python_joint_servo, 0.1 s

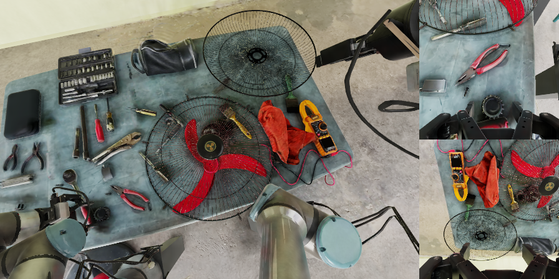R joints 45 -126 110 -94 -69 -42, 378 -335 425, 48 3 -88, -3 100 2, 87. L joints 105 -107 149 -128 -110 -82, 236 386 69, 4 -34 -94, -99 -13 1, 67. Camera 148 4 757, 33 -8 -94, -25 -97 0
right.servo_j([0.784, -2.196, 1.925, -1.643, -1.208, -0.740])
right.gripper.move(0.087)
left.servo_j([1.826, -1.872, 2.592, -2.241, -1.918, -1.429])
left.gripper.move(0.067)

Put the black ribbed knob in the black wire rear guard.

left.servo_j([1.831, -1.813, 2.626, -2.339, -1.919, -1.423])
left.gripper.move(0.066)
